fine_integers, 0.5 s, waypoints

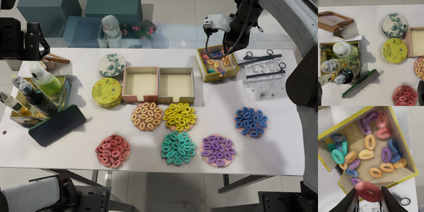R 461 -141 107, 5 10 -99, 97 -22 3, 24. L 273 352 325, 49 -1 -87, -1 -100 0, 98. Camera -23 52 679, 43 4 -90, 3 -100 -2
46084,-14055,10665,-24141,-19282,-1587,2426,27292,35207,32493,30350,-178,7938,9820

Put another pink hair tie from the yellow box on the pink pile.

33054,-199,9790,-25960,-16038,-1441,2044,27292,35208,32493,30343,-186,7957,9820
